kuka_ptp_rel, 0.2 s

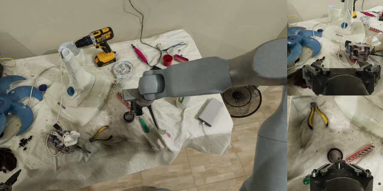R joints -126 -75 75 100 84 -31 -18, 473 18 55, 18 28 -94, 98 -2 18, 4. L joints 143 -52 -113 -120 -52 34 51, 299 475 165, 75 -28 -60, -36 -93 -1, 102. Camera 95 33 846, 50 -10 -86, -19 -98 0

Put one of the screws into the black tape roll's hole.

R: PTP_REL {A1 0.23, A2 -1.26, A3 -1.17, A4 -0.09, A5 1.46, A6 1.30, A7 0.88}
R: GRIP(0.9)
